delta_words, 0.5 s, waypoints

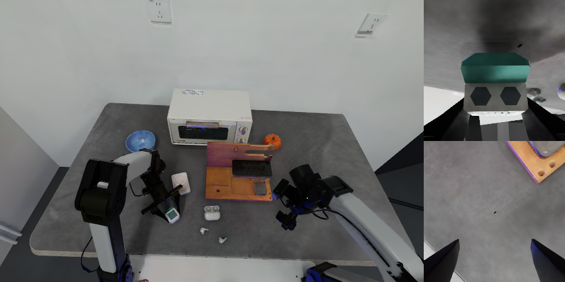R 273 695 263, -13 98 12, 66 -1 75, 64. L -120 769 275, 45 71 -54, 77 0 64, 44. Camera 812, 2 77 64, 100 -3 0

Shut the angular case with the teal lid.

R right 0 tipaway 0 close 1 L right 4 down 11 near 5 tipnear 1 close 44
